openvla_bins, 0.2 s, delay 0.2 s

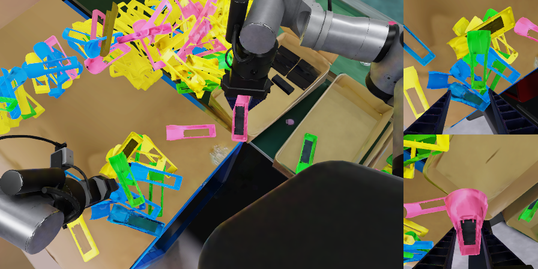R 110 -77 753, -4 44 89, 100 8 1, 42. L -242 141 668, 11 5 99, 91 -41 -8, 63. Camera 878, 0 -35 -94

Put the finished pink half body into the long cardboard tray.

173 139 129 123 130 133 0 131 125 134 127 124 126 157
